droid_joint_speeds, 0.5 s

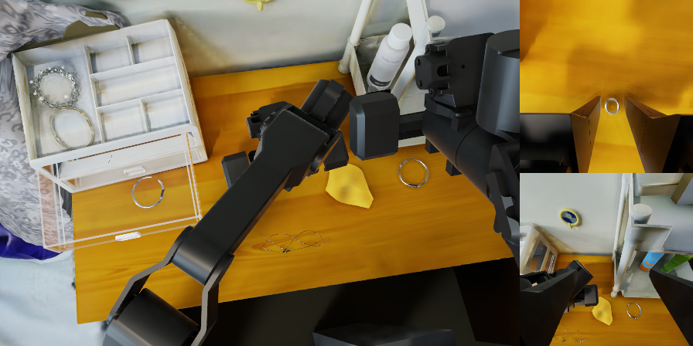R joints 0 70 75 -45 -1 1, 351 -226 287, 76 2 -65, 1 -100 -2, 86. L joints -44 136 110 -56 -11 -49, 374 -91 14, 25 3 -97, 9 -100 -1, 28. Camera 146 -14 754, 29 -5 -96, -19 -98 0

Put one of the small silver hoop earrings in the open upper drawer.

[0.00, 0.00, 0.00, 0.00, 0.00, 0.00, 0.00, 0.00, -0.01, -0.03, 0.04, 0.00, 0.00, 0.88]
